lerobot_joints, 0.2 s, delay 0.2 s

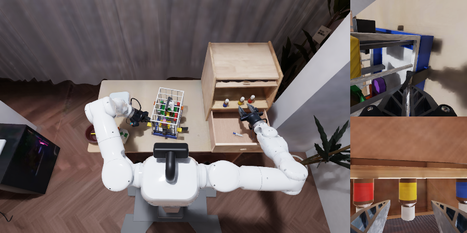R joints 12 3 -47 -88 -95 22 -18, 488 -450 208, 93 27 -25, -28 96 0, 53. L joints -15 -68 86 -74 24 -30 47, 440 147 77, 0 -70 -71, 1 71 -70, 0. Camera -173 -10 1274, 48 -1 -88, 1 -100 1
{"right_j1.pos": 11.9, "right_j2.pos": 2.9, "right_j3.pos": -46.9, "right_j4.pos": -87.9, "right_j5.pos": -95.0, "right_j6.pos": 21.5, "right_j7.pos": -18.3, "right_grip.pos": 62, "left_j1.pos": -15.0, "left_j2.pos": -68.1, "left_j3.pos": 85.6, "left_j4.pos": -74.4, "left_j5.pos": 24.2, "left_j6.pos": -30.3, "left_j7.pos": 47.5, "left_grip.pos": 0}

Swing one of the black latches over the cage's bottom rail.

{"right_j1.pos": 11.9, "right_j2.pos": 2.9, "right_j3.pos": -46.9, "right_j4.pos": -87.9, "right_j5.pos": -95.0, "right_j6.pos": 21.5, "right_j7.pos": -18.3, "right_grip.pos": 62, "left_j1.pos": -15.7, "left_j2.pos": -67.4, "left_j3.pos": 85.2, "left_j4.pos": -75.1, "left_j5.pos": 24.8, "left_j6.pos": -30.5, "left_j7.pos": 47.3, "left_grip.pos": 0}
